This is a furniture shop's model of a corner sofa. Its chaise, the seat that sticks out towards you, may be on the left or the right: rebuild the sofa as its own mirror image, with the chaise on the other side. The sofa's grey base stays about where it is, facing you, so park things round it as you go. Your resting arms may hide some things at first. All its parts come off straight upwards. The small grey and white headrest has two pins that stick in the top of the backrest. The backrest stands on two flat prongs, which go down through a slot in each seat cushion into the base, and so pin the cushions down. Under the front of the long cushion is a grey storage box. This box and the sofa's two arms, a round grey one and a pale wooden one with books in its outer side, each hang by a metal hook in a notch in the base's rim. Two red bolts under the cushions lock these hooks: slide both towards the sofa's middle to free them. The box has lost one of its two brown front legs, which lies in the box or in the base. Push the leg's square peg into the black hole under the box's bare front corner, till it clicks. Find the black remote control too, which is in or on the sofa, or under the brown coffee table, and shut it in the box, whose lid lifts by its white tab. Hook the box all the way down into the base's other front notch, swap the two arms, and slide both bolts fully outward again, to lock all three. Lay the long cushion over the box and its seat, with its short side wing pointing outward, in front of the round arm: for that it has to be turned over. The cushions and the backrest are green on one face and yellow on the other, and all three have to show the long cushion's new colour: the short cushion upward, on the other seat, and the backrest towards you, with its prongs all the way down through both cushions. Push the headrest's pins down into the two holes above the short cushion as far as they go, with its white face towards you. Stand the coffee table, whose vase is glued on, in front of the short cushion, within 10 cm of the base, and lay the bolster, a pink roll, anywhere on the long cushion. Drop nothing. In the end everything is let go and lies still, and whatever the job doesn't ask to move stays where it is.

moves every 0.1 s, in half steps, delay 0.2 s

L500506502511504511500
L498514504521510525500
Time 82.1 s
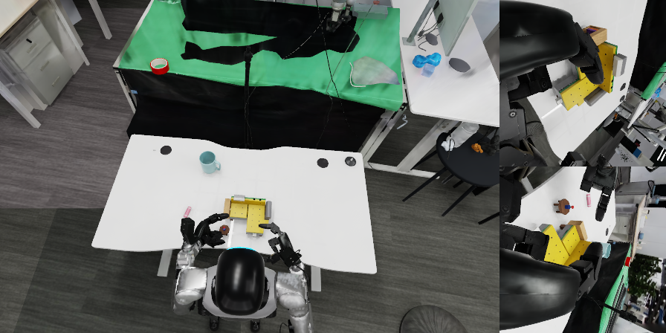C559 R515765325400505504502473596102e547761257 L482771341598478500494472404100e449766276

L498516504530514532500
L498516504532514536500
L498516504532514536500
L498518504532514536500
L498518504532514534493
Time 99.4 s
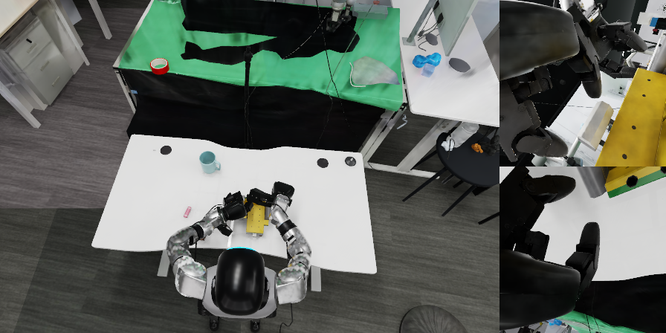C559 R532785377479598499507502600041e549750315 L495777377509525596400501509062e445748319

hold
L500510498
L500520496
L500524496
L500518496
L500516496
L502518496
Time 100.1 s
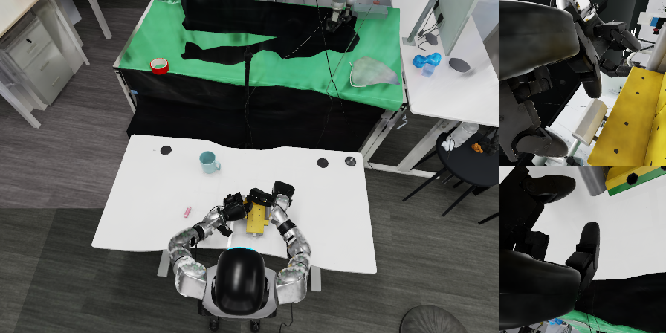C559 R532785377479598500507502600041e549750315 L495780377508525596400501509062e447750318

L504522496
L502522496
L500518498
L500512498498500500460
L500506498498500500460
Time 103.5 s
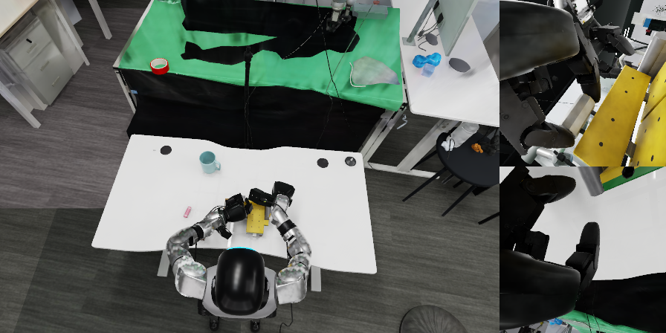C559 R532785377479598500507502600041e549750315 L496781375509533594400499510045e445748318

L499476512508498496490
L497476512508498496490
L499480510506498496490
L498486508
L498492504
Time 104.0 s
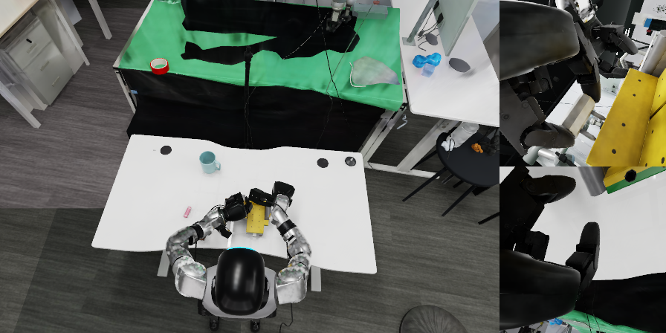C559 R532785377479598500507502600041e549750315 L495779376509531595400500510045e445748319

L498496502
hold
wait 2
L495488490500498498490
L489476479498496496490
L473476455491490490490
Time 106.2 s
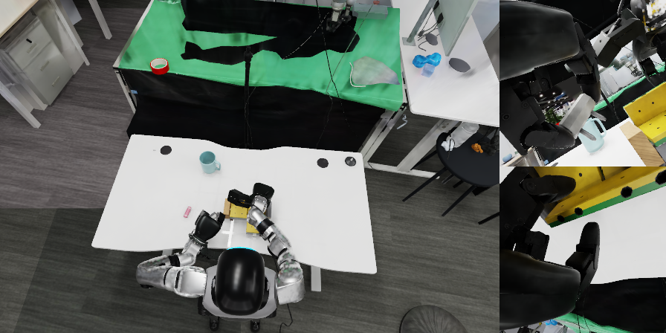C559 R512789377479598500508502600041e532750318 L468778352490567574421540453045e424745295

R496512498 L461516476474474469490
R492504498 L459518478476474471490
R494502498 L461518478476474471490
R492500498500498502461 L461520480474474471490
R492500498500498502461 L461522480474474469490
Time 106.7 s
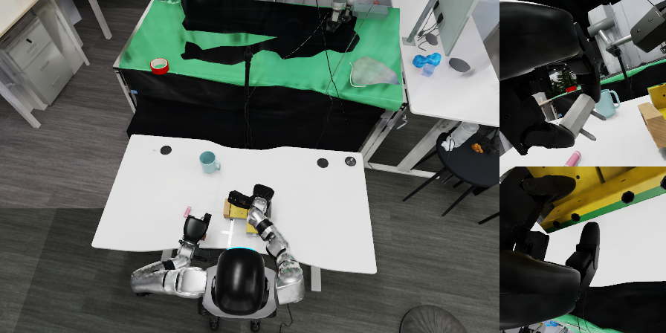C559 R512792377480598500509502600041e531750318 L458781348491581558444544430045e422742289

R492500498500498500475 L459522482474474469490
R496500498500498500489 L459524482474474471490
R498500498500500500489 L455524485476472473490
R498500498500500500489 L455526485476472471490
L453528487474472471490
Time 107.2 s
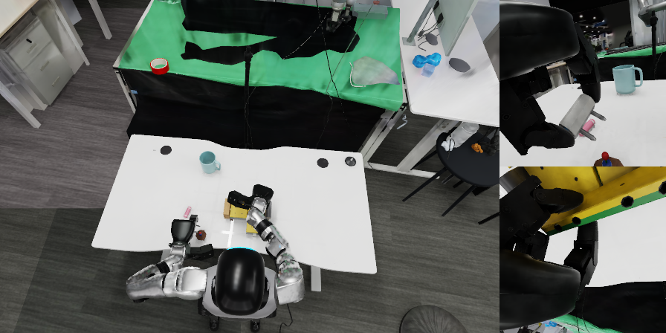C559 R512792377479598500508502600014e531750318 L448785345499591541471539413045e420740284

L451530489474472473490
L451534489474472473490
L449536487474472473490
L447538489474472471490
L447540489474470471490
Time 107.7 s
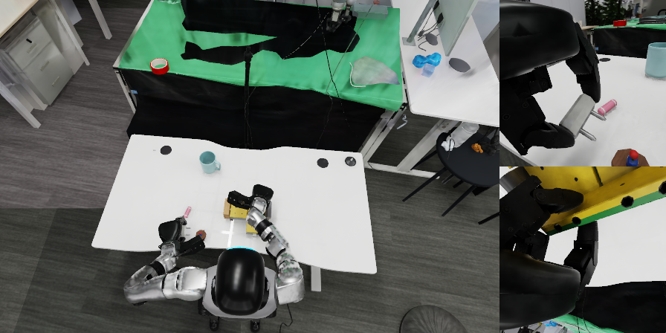C559 R512792377479598500509501600014e531750318 L438791344511596526499526404045e420739282

L444546493474470471490
L446544495477472475490
L458534494483480483490
L463532492485486489490
L470532494487488491490
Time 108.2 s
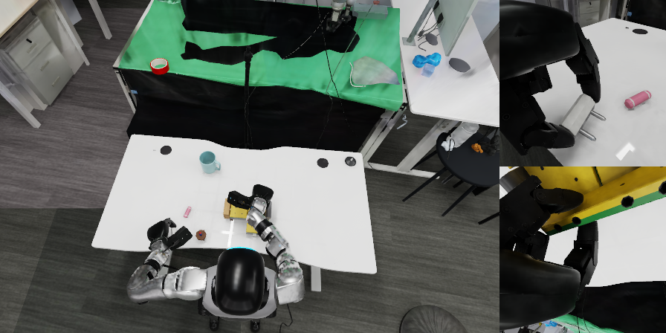C559 R512792377479598500509501600014e531750318 L427799344527595514524508403045e421742283

L472530494490490493490
L479524487492494494490
L487524487494498498490
L493524488
L495524488
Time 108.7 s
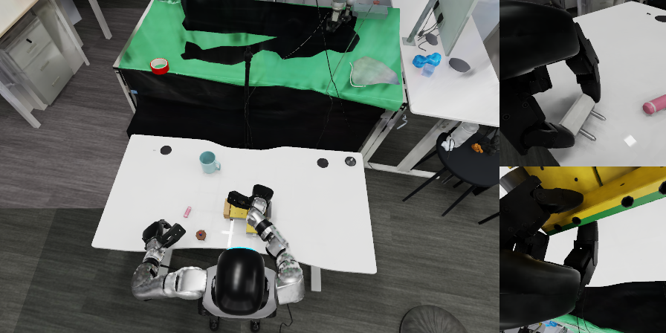C559 R512792377479598500509501600014e531750318 L423803345533594512532501405045e423745286

L493524486
L495524486
L495522486
L495520486
L495514486
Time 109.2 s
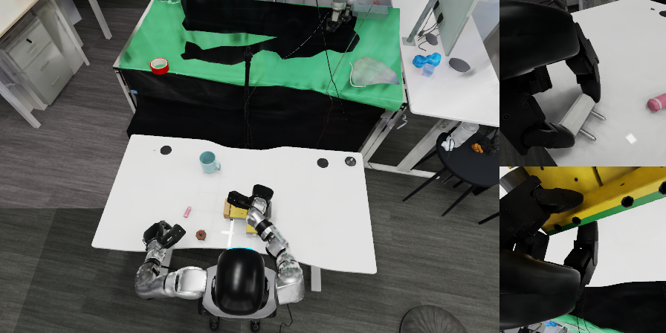C559 R512792377479598500509501600014e531750318 L422807345533593512533501406045e424747287

L497510486
L497508486
L497508488
L497508486
L497508486
L497506490
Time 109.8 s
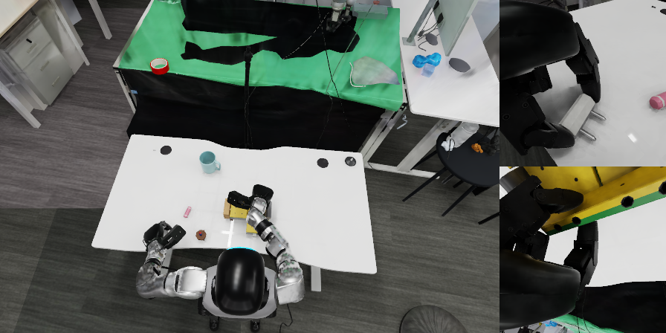C559 R512792377479598500509501600014e531750318 L422808345533594512533501406045e425748287

L498504494
L498502496
hold
hold
L498500498498500500540
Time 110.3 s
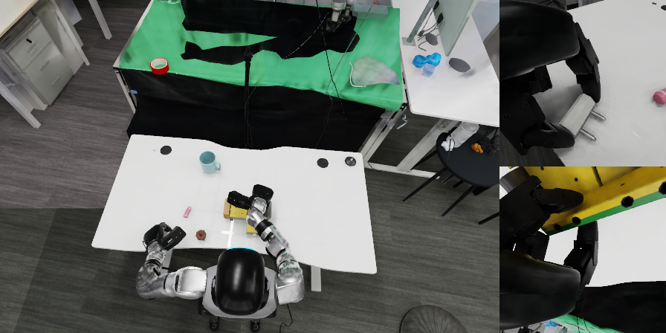C559 R512792377479598500509501600014e531750318 L422809343533594510532500405045e425748287

L498500498498500500540
L500500498500500500535
L500500500500500500524
L500500502500500500516
L500500502500500500512
L500500500500500500509
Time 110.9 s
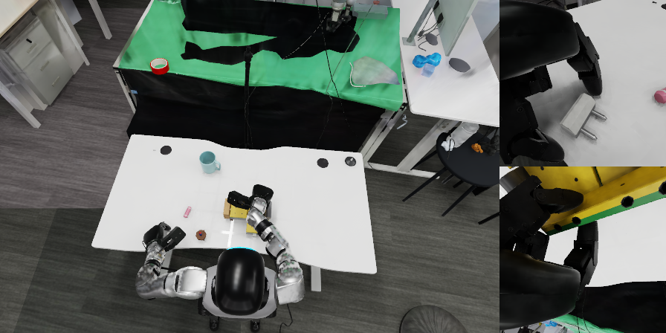C559 R512792377479598500509501600014e531750318 L422809343533594510531499405072e425748287

L500500500500500500507
L500500500500500500506
L500500500500500500505
L500500500500500500505
R498496502 L504490502502502500505
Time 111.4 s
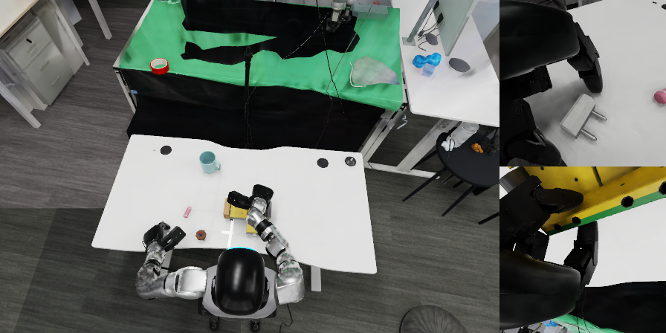C559 R512792377479598500509501600014e531750318 L422809343533594510531499405078e425748287

R496490504502498500490 L508480506504504498500
R496484504 L510470505504504498500
R494478504 L506466506
R496476506 L500466502502498500500
R498474506 L496466500500494498500
R498474506 L496476500500494498500
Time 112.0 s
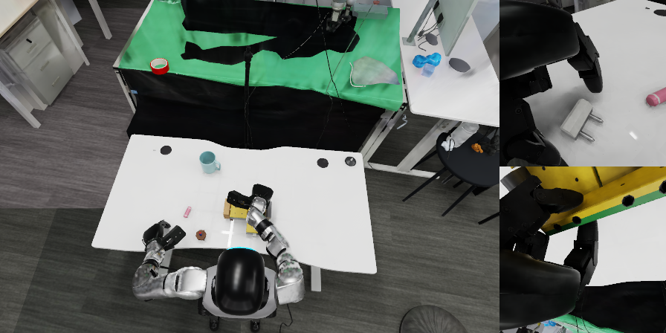C559 R511790377479598500508502600014e531750318 L423805343532594510529500404078e423745285

R498472506 L498486504
R500470508506498500490 L500494504
R498468508506498500490 L498496502
R499474510506500500490 L500496504
R504476508 L498496504
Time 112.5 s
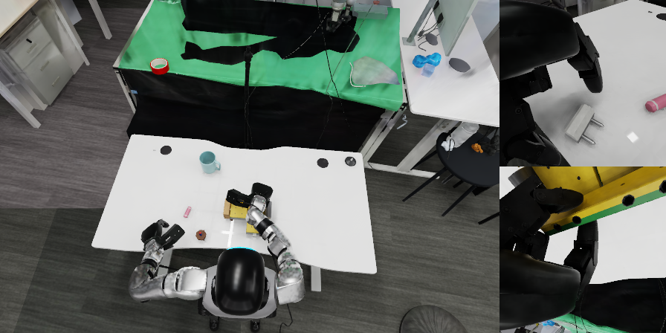C559 R510787377478598499506503600014e532749319 L422802343533594510531499405078e421743284

R508476506502504500490
R508474504
R510474503502506498490
R508478504
R506482506
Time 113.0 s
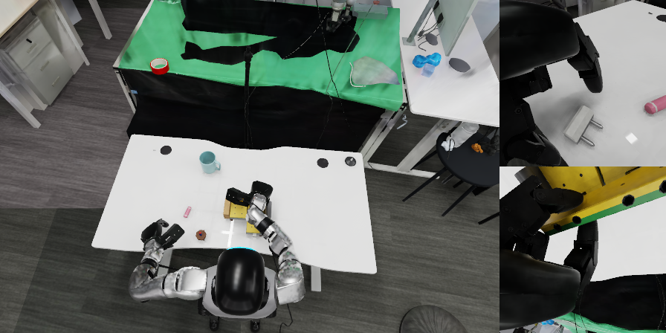C559 R510783376478598498506503600014e533748319 L422801343533594510532499405078e421743284

R508488508
R509490510
R509490510
R507490510
R506492508
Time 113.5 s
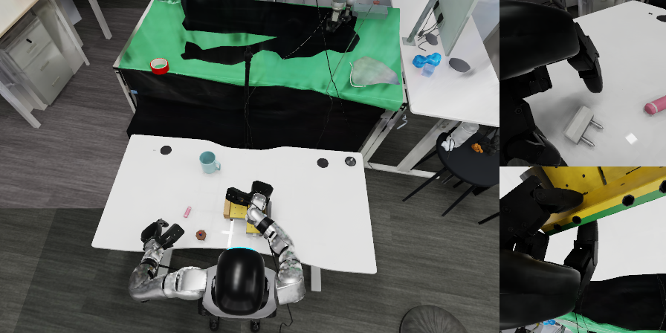C559 R510782376478598498507504600014e534748320 L422801343533594511532500405078e421743284

R506496506
R504498502
hold
hold
hold
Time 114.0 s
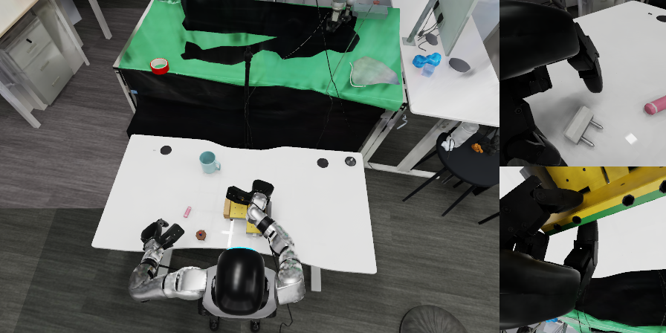C559 R511781377479598500508502600014e534748320 L422801343533594511532500405078e421743284

hold
R496488492510490497490
R493478482522480495490
R491474474530470492490
R482476473532468492490
R481472475536468494490
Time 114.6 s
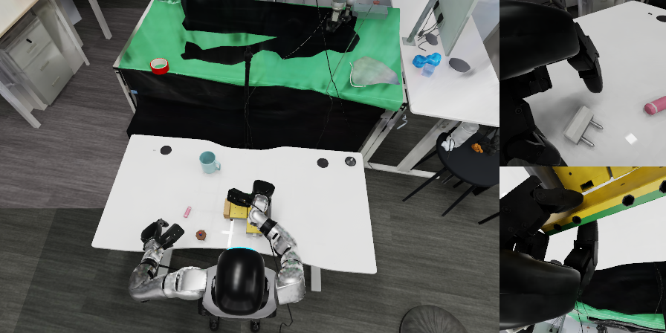C559 R512779376481598507502494600014e538749318 L422801343533594511532500405078e421743284

R483470475536468494490
R484468473536468492490
R487468475536468492490
R484472473534468494490
R484472473534468494490
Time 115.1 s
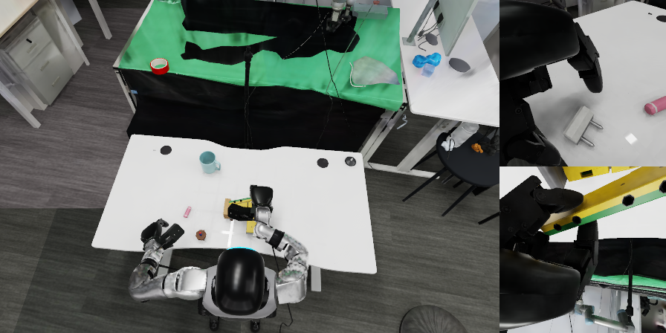C559 R510773371484595528479469593014e547753313 L422801343533594511532500405079e421743284

R484470473534468494490
R484470473534468494490
R486472473534468494490
R486472473534468494490
R486472473534468494490 L518488501492506494500
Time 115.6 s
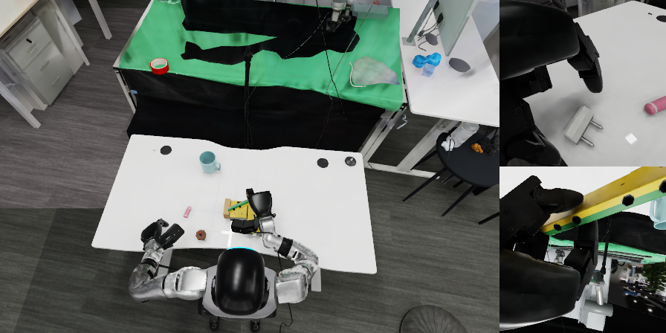C559 R508766366480586548456449574014e555754307 L422801343533594511532500405079e421742284

R488472473534470494490 L536474504485512489500
R486474473532470496490 L556462507479518483500
R491478474528472496490 L565456508477520481500
R491484480520480497490 L554466503481516483500
R493486480520480497490 L554466503479514483494
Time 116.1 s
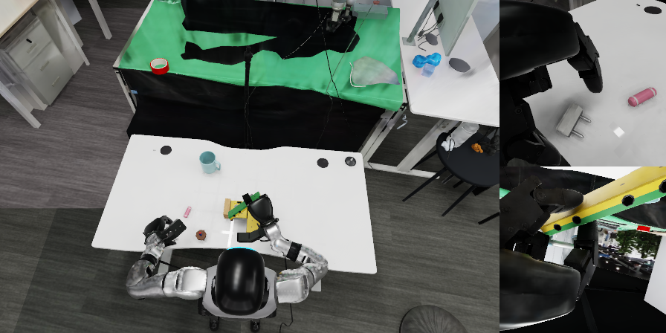C559 R507759361472572564439436546014e562752303 L428796345539592500524490403079e420739286

R493484480522480497490 L558462507477516481494
R497488480518482497490 L553464509479516485500
R495486480518480497490 L554464505479516485491
R495484480520480497490 L556460507477516483492
R497486482518482497490 L553460509479516485494
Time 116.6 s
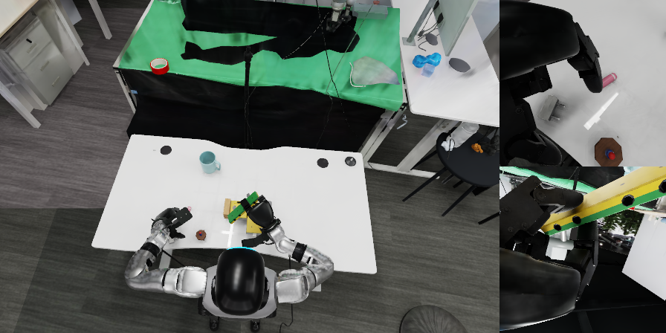C559 R505755358465561571431432524014e566749302 L440787348550585482509475404076e420735293

R495482482520482499490 L553462509479516485491
R495482482522480497490 L559460509477518483492
R497482484520482497490 L555462511479516483494
R499484486520482497490 L553462511479514483490
R499484486522480497490 L555460513477516483492
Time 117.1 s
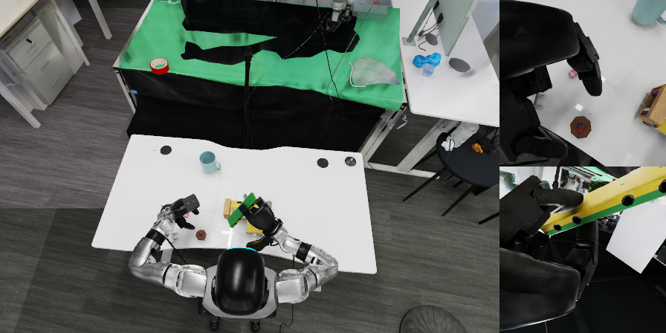C559 R503751354455550574426432501014e568746301 L453776351556575464491462408065e422734301

R499484488520482497490 L551460513479514485494
R501484488520482497490 L551460515479516483490
R501482488522482497490 L555460513477516483491
R504484492518486497490 L549464513481516485494
R501482490520484497490 L547464513479516485490
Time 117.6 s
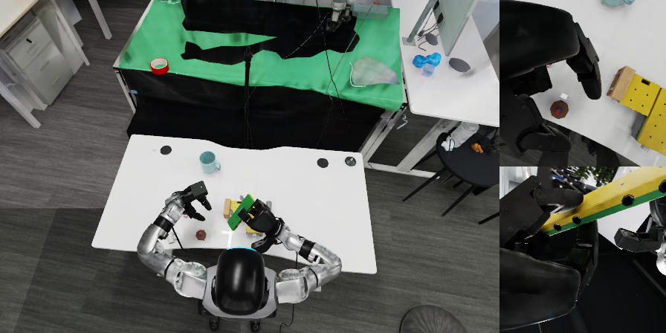C559 R502747350445539574426437477014e570743301 L465767355559560446474450417053e427733312

R501478486522482497490 L553458515477520481492
R501482490518486497490 L545464513483516485494
R504492498508494500490 L541470508483516487495
R506498504 L542470506483516485500
R508500508 L542470506485516485500
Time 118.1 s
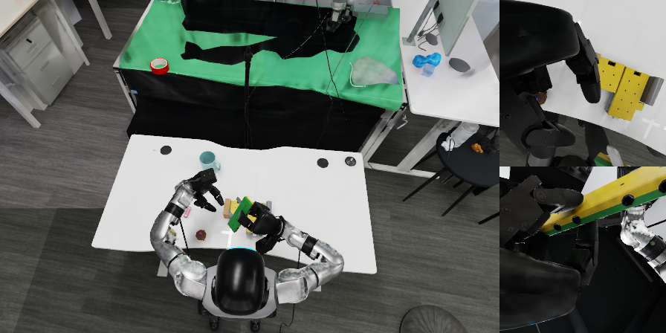C559 R501742346436529571428446457014e571741302 L475758357558543430457443430042e436731322

R508498508 L534476502485516487500
R508500508496504502490 L532480498485516487500
R506500506 L530484496487516487500
R504502504 L524486497491514488500
L522490493493514490500
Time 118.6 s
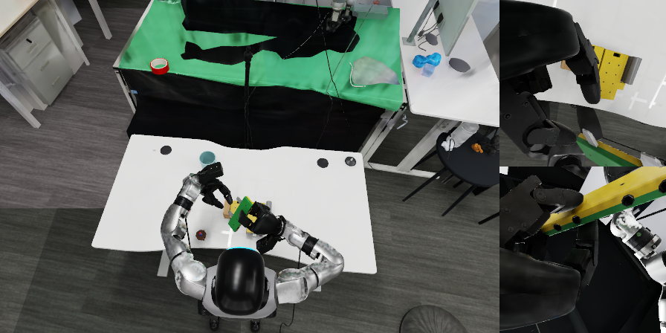C559 R501742347436528571428446456014e571740302 L483754358554526420443441443040e443730327

L518492491494512492500
L517496487493512490500
L517496485491514490500
L517496487493512490500
L514494493498508494500
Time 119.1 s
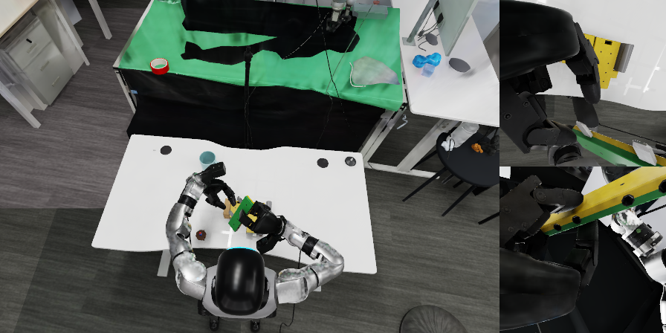C559 R502742347436529571428445458014e571740302 L486753356549517415435442451040e447731328

L510494495500506496500
L510494497
L510494497
L510494497
L510494497
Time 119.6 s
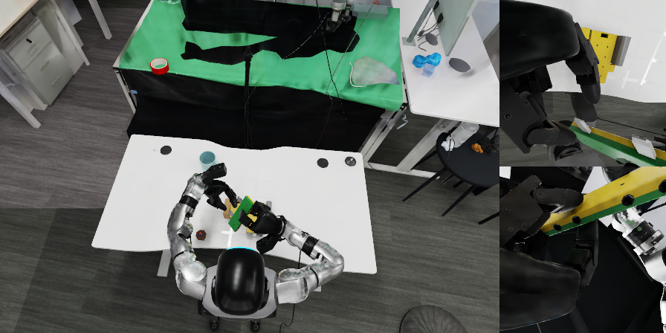C559 R502742347436529571428445458014e571740302 L487754355547514413432442455040e447731328

L508494498
L504496500
hold
hold
hold
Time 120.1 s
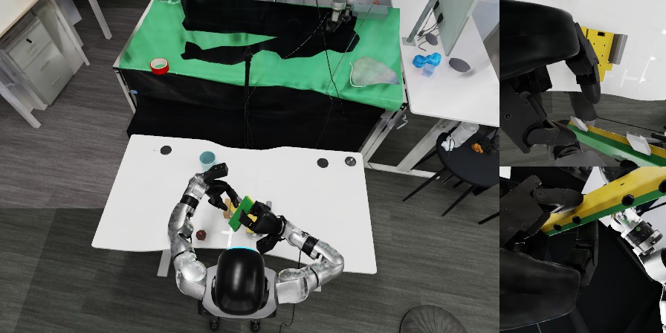C559 R502742347436529571428445458014e571740302 L488753355546513412431443456040e448731328

hold
L509498485500496500500
L516496473500494498500
L517492475500494496500
L517492479
L515494481
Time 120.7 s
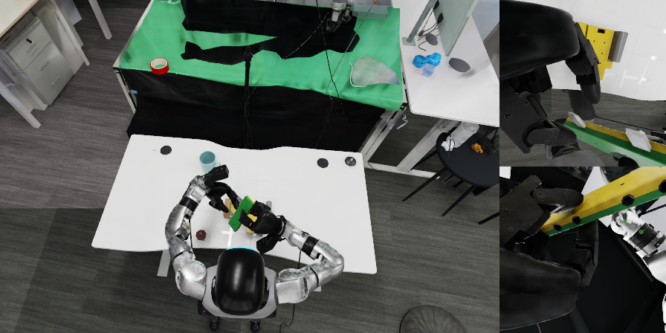C559 R502742347436529571428445458014e571740302 L489753353547513413432443455040e446732327

L513496479
L509496485
L507496490
L507496490
L507496488
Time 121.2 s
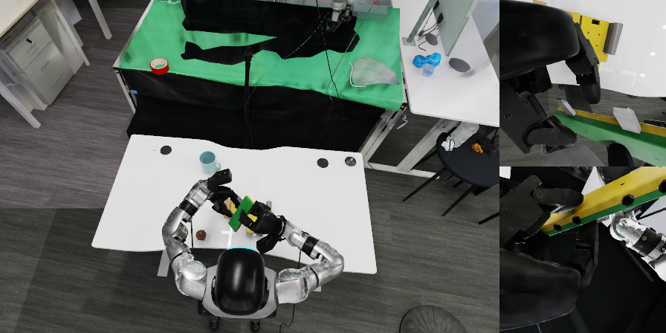C559 R502742347436529571428445458014e571740302 L492752348547513413431444454040e443734326

L507498488
L505498490
L504498496498496500462
L500498500500496500462
L498500502500496500476
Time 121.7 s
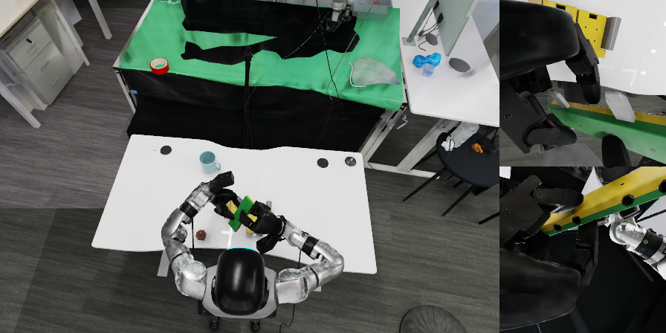C559 R502742347436529571428445458014e571740302 L494751345547513413431444454034e442734325

L498500502500498498490
L498498502500498498490
L498498502500498498490
hold
hold
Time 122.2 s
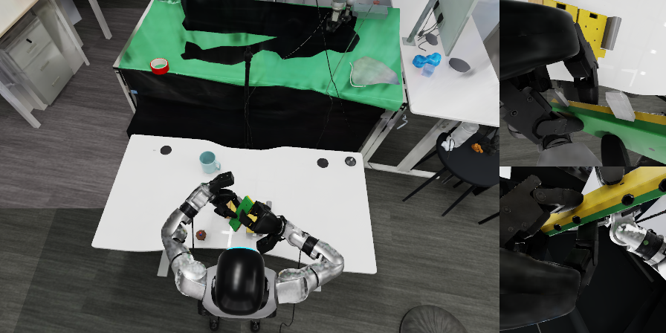C559 R502742347436529571428445458014e571740302 L494751345548512413432443454014e442734325

hold
hold
R500500500500500500526
R500500500500500500526
R500500500500500500519
R500500500500500500514
